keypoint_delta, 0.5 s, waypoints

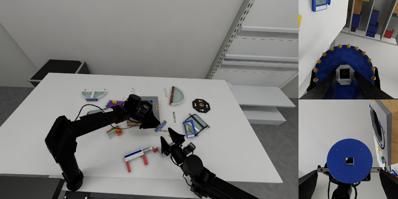R 102 582 259, -47 -5 88, -30 95 -11, 87. L 67 578 307, 91 24 -33, 29 -95 12, 24. Camera 739, 3 77 64, 100 -3 0

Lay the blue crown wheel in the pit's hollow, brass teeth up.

R512450514433530480548544507 L508488548481596570485546590
